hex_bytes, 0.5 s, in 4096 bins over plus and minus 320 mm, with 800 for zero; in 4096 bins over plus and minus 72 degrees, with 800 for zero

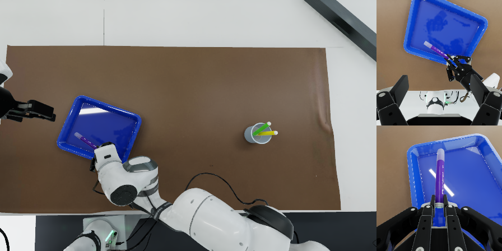R -363 779 -24, -59 73 35, 54 2 84, 17. L -405 506 70, 1 99 -14, 100 -1 1, 87. Camera 870, 2 99 10, 100 -3 0

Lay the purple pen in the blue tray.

7EE80081D8077FC800FFF800800800800800800014
